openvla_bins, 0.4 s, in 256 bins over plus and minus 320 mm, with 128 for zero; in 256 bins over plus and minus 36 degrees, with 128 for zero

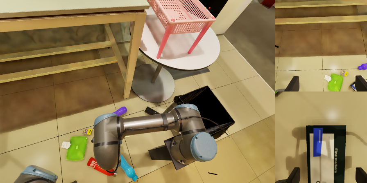R -313 505 1186, -15 46 88, 55 -70 46, 88. L -569 25 278, -30 0 95, 93 -22 29, 88. Camera 1394, 15 -47 -87

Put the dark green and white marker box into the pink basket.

127 132 135 128 128 128 255 128 128 128 128 128 128 255
